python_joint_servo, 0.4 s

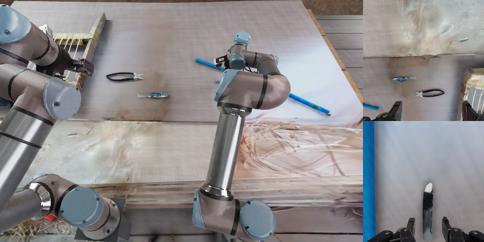R joints 80 -34 59 -117 -83 -76, 834 -250 80, 5 12 -99, -92 39 0, 43. L joints 72 -126 111 -102 -81 -16, 377 340 526, 47 0 -88, -1 100 0, 88. Camera -140 -29 1063, 55 2 -84, 6 -100 2
right.servo_j([1.404, -0.586, 1.024, -2.036, -1.445, -1.319])
right.gripper.move(0.043)
left.servo_j([1.256, -2.192, 1.934, -1.775, -1.418, -0.272])
left.gripper.move(0.088)

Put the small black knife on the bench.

right.servo_j([1.403, -0.548, 1.039, -2.086, -1.441, -1.304])
right.gripper.move(0.044)
